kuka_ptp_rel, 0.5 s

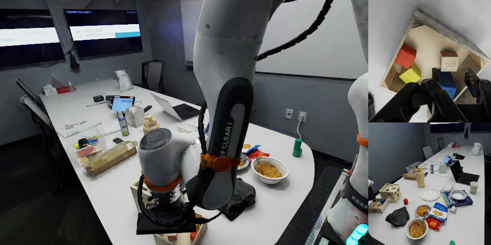R joints 46 28 -6 -136 -23 166 104, 380 326 94, 12 -6 -99, 66 75 3, 42. Camera 42 499 615, 71 -56 -43, -65 -76 -10

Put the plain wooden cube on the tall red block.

PTP_REL {A1 0.15, A2 0.13, A3 -0.13, A4 0.03, A5 0.04, A6 0.13, A7 0.04}
GRIP(41.2)
